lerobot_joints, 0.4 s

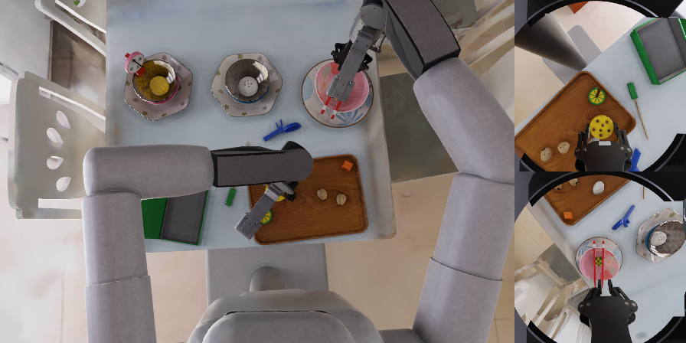R joints 101 17 -130 -41 24 -44 72, 568 -206 177, 0 1 -100, 50 86 1, 15. L joints -87 6 117 -88 23 -43 -58, 301 -31 41, -5 4 -100, 65 76 0, 59. Camera 201 25 1012, 15 -1 -99, -6 -100 0
{"right_j1.pos": 101.0, "right_j2.pos": 17.3, "right_j3.pos": -129.9, "right_j4.pos": -41.0, "right_j5.pos": 23.9, "right_j6.pos": -43.6, "right_j7.pos": 71.7, "right_grip.pos": 22, "left_j1.pos": -87.1, "left_j2.pos": 5.6, "left_j3.pos": 116.6, "left_j4.pos": -88.4, "left_j5.pos": 22.9, "left_j6.pos": -42.8, "left_j7.pos": -57.8, "left_grip.pos": 83}

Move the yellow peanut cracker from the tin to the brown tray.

{"right_j1.pos": 101.0, "right_j2.pos": 17.3, "right_j3.pos": -129.9, "right_j4.pos": -41.0, "right_j5.pos": 23.9, "right_j6.pos": -43.6, "right_j7.pos": 71.7, "right_grip.pos": 22, "left_j1.pos": -84.4, "left_j2.pos": 5.1, "left_j3.pos": 117.5, "left_j4.pos": -86.4, "left_j5.pos": 25.6, "left_j6.pos": -42.5, "left_j7.pos": -56.3, "left_grip.pos": 25}
